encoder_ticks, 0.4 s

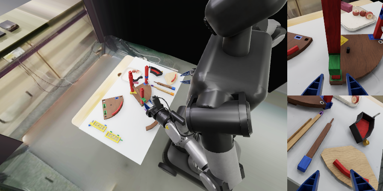R joints 46 -58 39 -117 105 35 15, 145 -266 95, 82 18 -54, 42 -84 35, 42. L joints 30 24 -35 -119 -34 12 58, 277 61 121, 82 -41 -40, -45 -89 0, 31. Camera 104 436 910, 24 -45 -86, -88 -47 0
2567,1392,2494,718,3237,2442,2219,42,2392,2316,1648,690,1665,2181,2713,31

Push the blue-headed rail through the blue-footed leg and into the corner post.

2515,1524,2571,833,3270,2508,2356,42,2392,2316,1648,690,1665,2181,2713,31
